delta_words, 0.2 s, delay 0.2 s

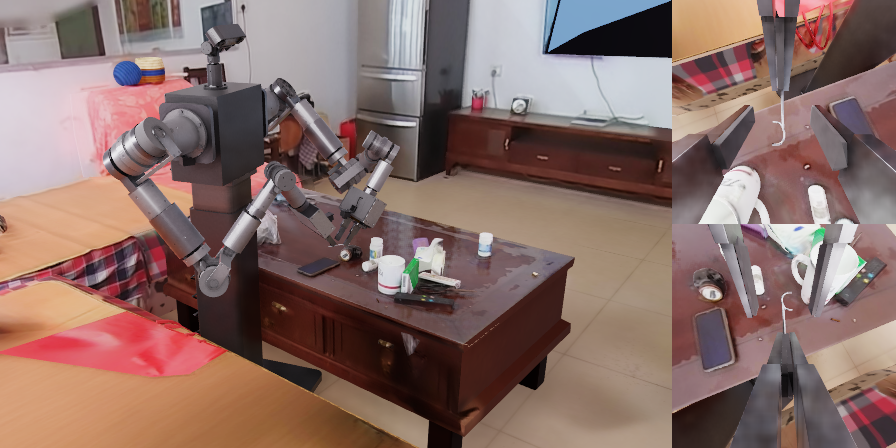R -13 713 1794, 52 81 28, 48 -1 -88, 0. L 21 711 1815, -50 82 -28, -48 0 88, 45. Camera 873, 0 34 94, 100 0 0

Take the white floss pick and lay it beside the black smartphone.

R right 0 L left 2 down 3 near 1 tipaway 0 close 15
